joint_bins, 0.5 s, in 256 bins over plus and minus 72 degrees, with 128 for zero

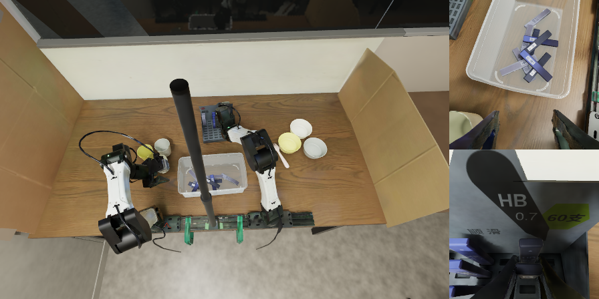R joints 25 123 78 10 17 10, 545 -64 86, 83 5 -56, 7 -100 1, 18. L joints 20 64 54 -83 42 96, 173 196 181, 18 -64 -75, -96 -28 0, 50. Camera -166 -43 1007, 48 -2 -88, -4 -100 0

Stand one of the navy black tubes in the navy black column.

128 131 130 128 126 126 11 128 128 128 128 128 128 139
